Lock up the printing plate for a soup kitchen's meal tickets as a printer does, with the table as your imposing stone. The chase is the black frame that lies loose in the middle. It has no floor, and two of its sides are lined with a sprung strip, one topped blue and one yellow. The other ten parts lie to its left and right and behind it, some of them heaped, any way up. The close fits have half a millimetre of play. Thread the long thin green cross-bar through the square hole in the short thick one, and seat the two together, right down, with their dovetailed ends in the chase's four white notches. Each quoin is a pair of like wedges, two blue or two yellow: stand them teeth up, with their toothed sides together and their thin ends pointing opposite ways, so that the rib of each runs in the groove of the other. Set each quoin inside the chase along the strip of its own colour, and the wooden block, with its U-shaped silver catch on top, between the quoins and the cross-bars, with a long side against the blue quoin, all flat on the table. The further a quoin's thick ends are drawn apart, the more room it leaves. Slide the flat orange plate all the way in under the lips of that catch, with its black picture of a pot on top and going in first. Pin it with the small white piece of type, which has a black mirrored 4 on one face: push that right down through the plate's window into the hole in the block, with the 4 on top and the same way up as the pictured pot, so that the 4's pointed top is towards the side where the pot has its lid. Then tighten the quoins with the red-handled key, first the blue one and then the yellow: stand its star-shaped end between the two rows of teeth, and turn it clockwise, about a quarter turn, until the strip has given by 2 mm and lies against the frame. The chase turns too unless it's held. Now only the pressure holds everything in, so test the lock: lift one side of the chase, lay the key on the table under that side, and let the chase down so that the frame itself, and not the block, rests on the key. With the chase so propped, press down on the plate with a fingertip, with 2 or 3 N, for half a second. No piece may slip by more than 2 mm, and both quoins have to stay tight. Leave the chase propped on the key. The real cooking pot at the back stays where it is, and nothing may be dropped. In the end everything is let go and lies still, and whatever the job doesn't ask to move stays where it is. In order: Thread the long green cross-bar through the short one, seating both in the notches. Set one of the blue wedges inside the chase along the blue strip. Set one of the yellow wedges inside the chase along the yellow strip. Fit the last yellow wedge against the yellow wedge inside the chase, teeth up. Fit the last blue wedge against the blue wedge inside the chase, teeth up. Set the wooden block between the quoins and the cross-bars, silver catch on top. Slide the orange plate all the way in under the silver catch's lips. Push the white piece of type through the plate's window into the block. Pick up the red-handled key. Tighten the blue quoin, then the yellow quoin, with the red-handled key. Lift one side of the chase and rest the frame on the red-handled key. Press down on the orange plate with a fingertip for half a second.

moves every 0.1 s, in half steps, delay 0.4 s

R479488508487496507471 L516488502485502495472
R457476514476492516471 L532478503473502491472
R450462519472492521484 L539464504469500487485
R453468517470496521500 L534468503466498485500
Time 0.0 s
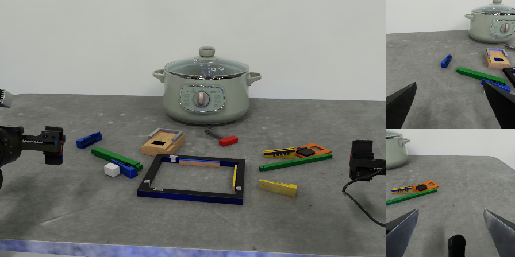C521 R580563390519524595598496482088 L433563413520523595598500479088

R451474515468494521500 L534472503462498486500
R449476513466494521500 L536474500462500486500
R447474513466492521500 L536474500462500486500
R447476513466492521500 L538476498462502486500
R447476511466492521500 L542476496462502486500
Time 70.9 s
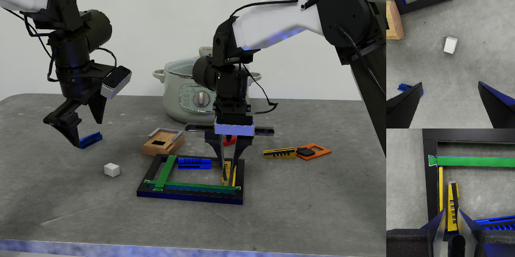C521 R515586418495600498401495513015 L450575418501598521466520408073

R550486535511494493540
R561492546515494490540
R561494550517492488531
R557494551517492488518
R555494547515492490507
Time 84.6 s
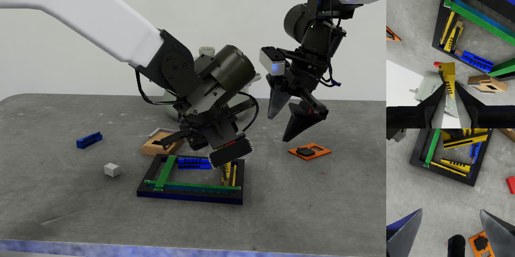C521 R537563415468593516486479597078 L510574416513569571407534483010

R548506499510532481500 L499540494479528530490
R534502501509524485500 L499540492479528532490
R528496499506530497500 L499532492482522526490
R526492497505538506500 L497526492486516521490
R526490497505542512500 L495518494491510513490
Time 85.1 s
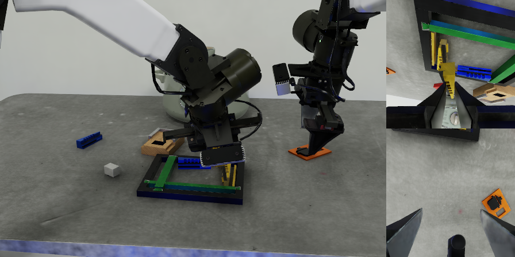C521 R551567412494596527509474596078 L510582415508581558401511498010

R526490495503542512500 L495514492493506507490
R526490495501542512500 L495510494494504505490
R523490494501542514500 L497510494496504504490
R523490494503544514500 L497508494
R521490494503544514500 L497508494
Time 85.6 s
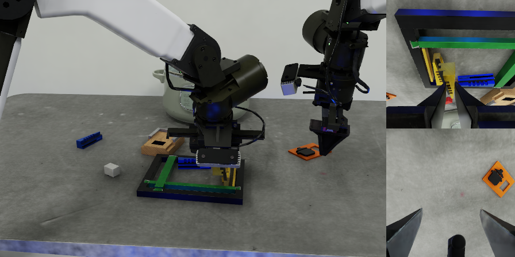C521 R558566411502595530534471590078 L509586415502586550400497509010

R523490494503544514500 L497508494
R523490494503542512500 L498506496
R523490494503542512500 L498504498
R521490494503538512500
R514492497503528510500
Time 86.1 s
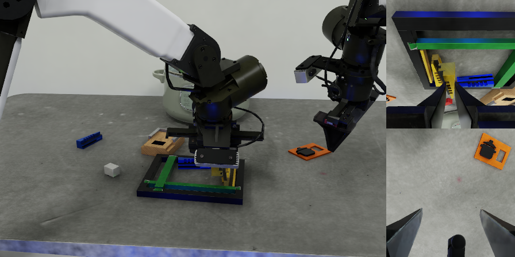C521 R565564409504595530564475573078 L509587414502587550401496510010

R510494499503524508500
R512494499503522506500
R516492498503524506500
R512492499503520506500
R510494501503520506500
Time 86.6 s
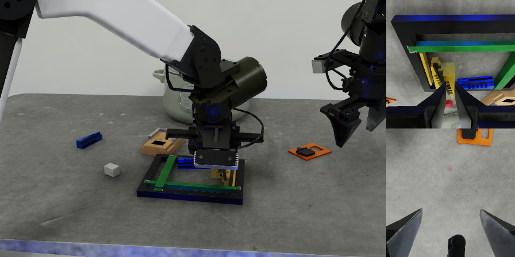C521 R570563407505596529583480552078 L509587414501587549401496511010

R510492501503520506500
R508492503502512504500
R502492504504506502500
R501494506
R501494506
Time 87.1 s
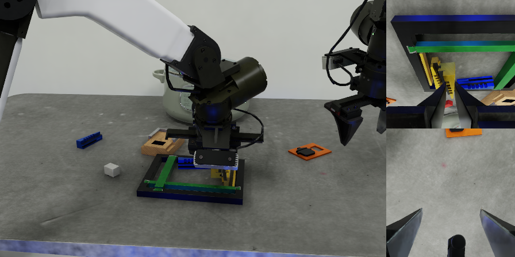C521 R573563406506596528591484538078 L509587414501587549401495511010

R501496506
R501496506
R500496504
R500498504
hold
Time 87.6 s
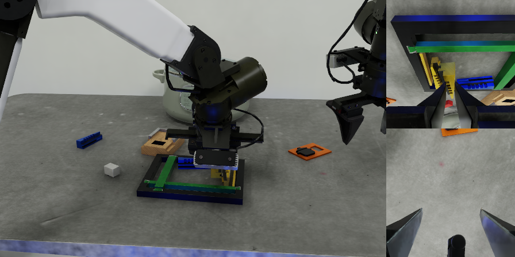C521 R574562406506596528593485534078 L509587414501587549401495511010

hold
hold
hold
L500510500
L502522500
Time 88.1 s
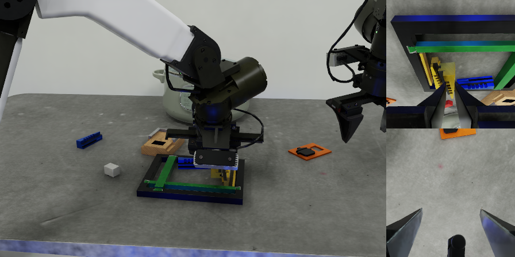C521 R574562406506596529593484533078 L509587414501587549401495511010

L502528500500498498490
L504524500
L504512502
L504506502
L504506502
L506506499
L510502499
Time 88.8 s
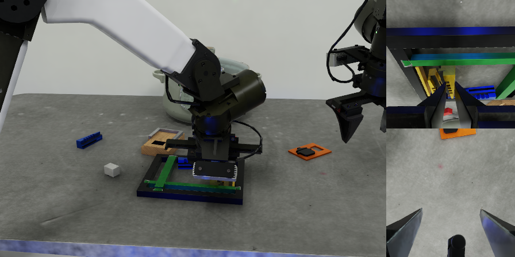C521 R574562406506596529593484533078 L508592413501588548401495511010

L512500499
L510500499
L508502497
L510502497
L512500497
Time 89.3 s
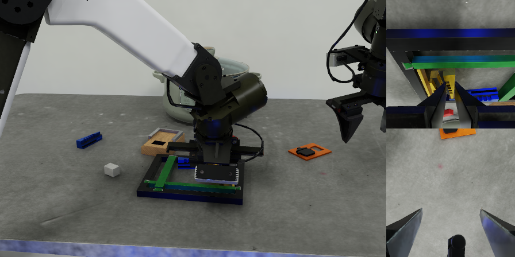C521 R574562406506596529593484533078 L509593414501587549401495511010

L512502497
L510502495
L510502495
L508502495
L506502497
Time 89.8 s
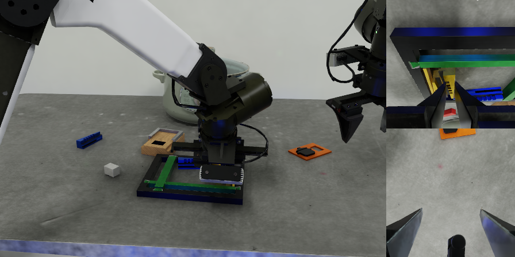C521 R574562406506596529593484533078 L511593414501587549401495511010

L504502498
L504502496
L504502496
L504502496
L504502498
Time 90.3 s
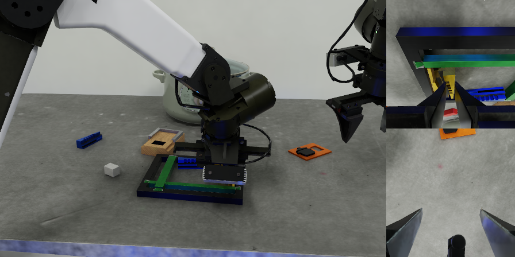C521 R574562406506596529593484533078 L512593414501587549401495510010

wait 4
L496502498
L490502499496502498490
L490502499
L494502497
L498502496
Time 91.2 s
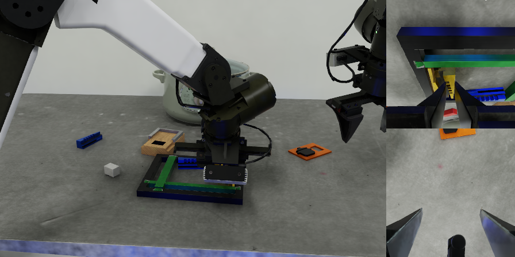C521 R574562406506596529593484533078 L512593414501587549401495510010

L500502496
L502502496
L504502498
hold
hold
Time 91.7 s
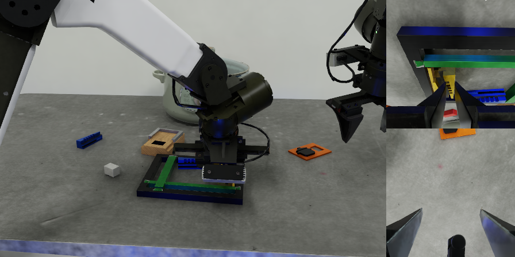C521 R574562406506596529593484533078 L512593414503587548401498510010

L502502498
L502502498
L502502498
L502502498
hold
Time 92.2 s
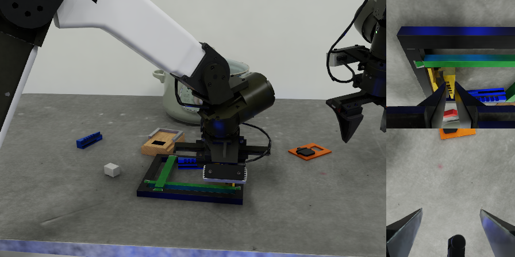C521 R574562406506596529593484533078 L512593414501588548401496510010

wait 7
L502502498500500500514
hold
hold
L494500499500500502491
L496500498500500502491
L492500499500498504495
L494500499
L494500499
L494500499
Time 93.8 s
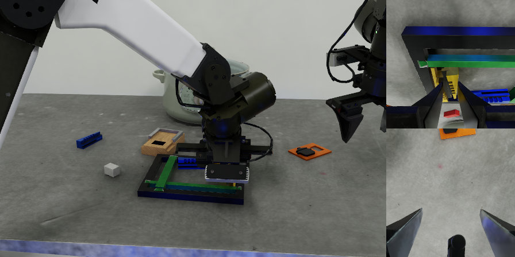C521 R574562406506596529593484533078 L513594414503588548401498510017

L494500501
L492500501
L492500501
L492500501
L492490501
L494480501
L496470502
L501460508
L486462523505482491500
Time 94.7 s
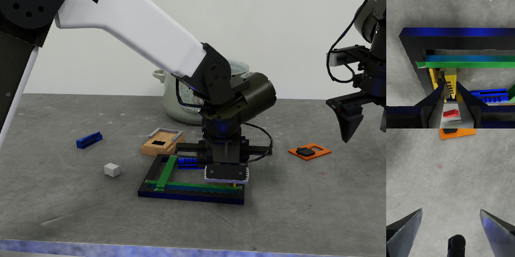C521 R574562406506596529593484533078 L513594413502588548401497510014

L471472535505466487500
L460480542505456485500
L458482542505454485500
L458480542505454485500
L458482542505454485500
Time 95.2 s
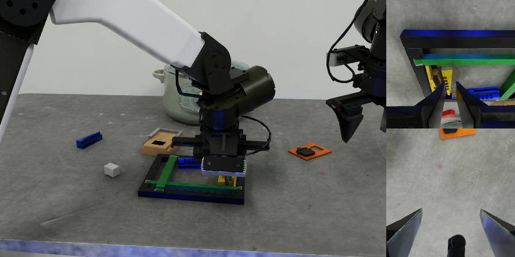C521 R574562406506596529593484533078 L510591412499590544400496506014

L460482542505454485500
L460482540504454483500
L460480542504454483500
L462480542504454483500
L462482542505454485500
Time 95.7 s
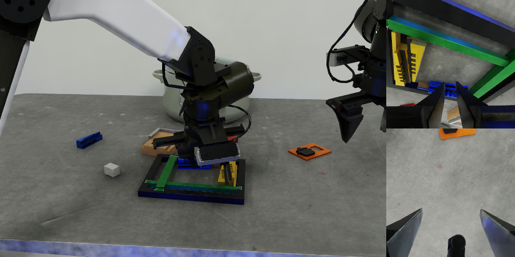C521 R574562406506596529593484533078 L499591418491591540404502472014

L462482542505454485500
L460482542505454485500
L460486540503454486500
L460488540503454488500
L460488540503454488500
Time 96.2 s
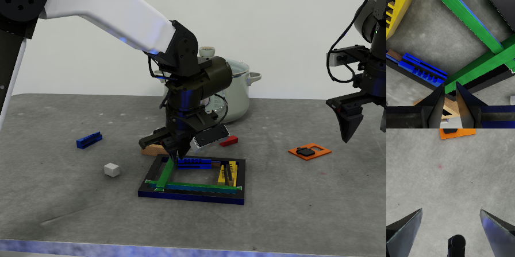C521 R574562406506596529593484533078 L489591424486593533420509440014

L458488540505454487500
L458488540505454487500
L460488540505456487500
L460488540503456488500
L460488542503454488500
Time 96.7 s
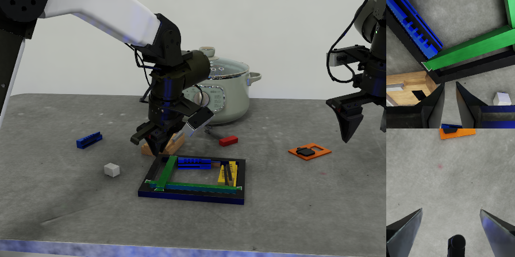C521 R574562406506596529593484533078 L479590430483596524447512416014

L458490542505454489500
L458490540505456489500
L458488540505456489500
L456488541503454490500
L456490541503454490500
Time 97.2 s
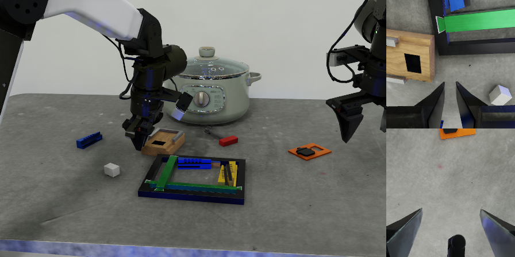C521 R574562406506596529593484533078 L470590436484598515480511403014

L456490541503456490500
L456490541505456489500
L456490541505456489500
L456490541503456490500
L456490541503456492500
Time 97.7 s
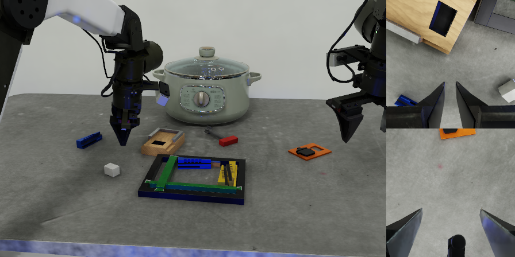C521 R574562406506596529593484533078 L460590442488599506516508402014

L454490541503456492500
L454490541503456492500
L456490539503458492500
L469492529504470496500
L474492525506476497500
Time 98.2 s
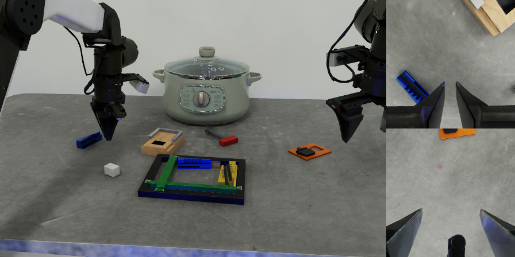C521 R574562406506596529593484533078 L451590449495600500549502413014

L476492526506480497500
L475492529506480497500
L475492527506482499500
L480492524506484499500
L480492524506486501500
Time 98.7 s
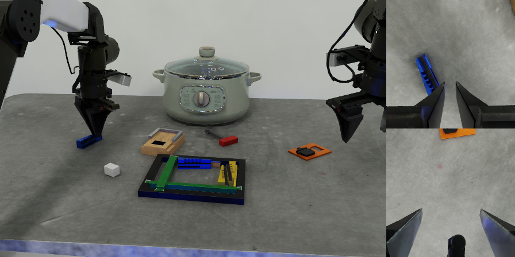C521 R574562406506596529593484533078 L444589453502600497570496429014

L478492524506486501500
L476492524506486501500
L482492520508490501500
L488492517508494501500
L492492517508498503500
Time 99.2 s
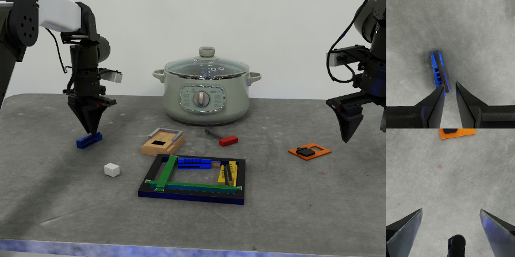C521 R574562406506596529593484533078 L441589456505600496578493438014

L492490519508500503500
L490490519508500503500
L490492517508500503500
L489494515506498503500
L493494511504500504500
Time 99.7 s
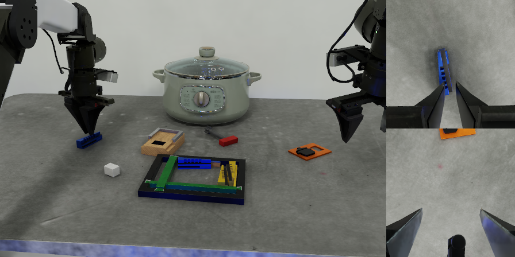C521 R574562406506596529593484533078 L439590456507600495581492442014

L497496506
hold
hold
hold
L500512502
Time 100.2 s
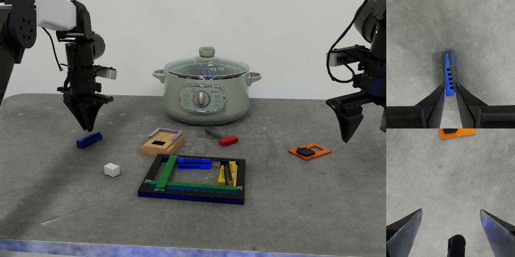C521 R574562406506596529593484533078 L438588459505600498581494442014

L500524502
L500526500
L500520500
L500514500
L498514500
L498514500
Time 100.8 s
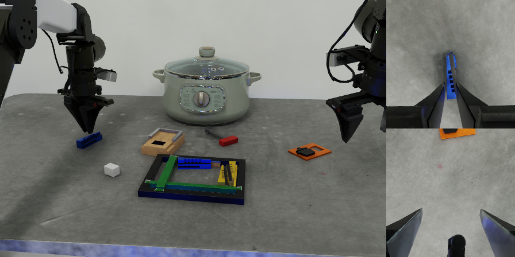C521 R574562406506596529593484533078 L438591459505600498581495442014

L500514500
L500510498
L498506498
L498504498500500500486
L500504498500500500486
